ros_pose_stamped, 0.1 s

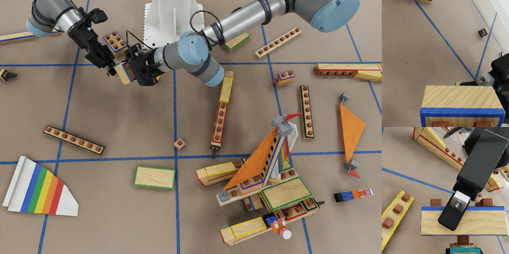R 312 -214 107, 57 60 -56, 78 -16 61, 32. L 305 -164 100, -29 -71 -65, -62 -38 69, 64. Camera 851 -9 816, -41 6 -91, 5 100 5
right_pose: {position: {x: 0.3117, y: -0.2140, z: 0.1067}, orientation: {x: 0.604, y: 0.646, z: 0.467, w: 0.003}}
right_gripper: {position: 0.0318}
left_pose: {position: {x: 0.3048, y: -0.1644, z: 0.1002}, orientation: {x: 0.830, y: -0.367, z: 0.012, w: 0.419}}
left_gripper: {position: 0.0644}

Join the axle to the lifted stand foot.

right_pose: {position: {x: 0.3107, y: -0.2088, z: 0.1088}, orientation: {x: 0.603, y: 0.646, z: 0.468, w: 0.002}}
right_gripper: {position: 0.0000}
left_gripper: {position: 0.0247}
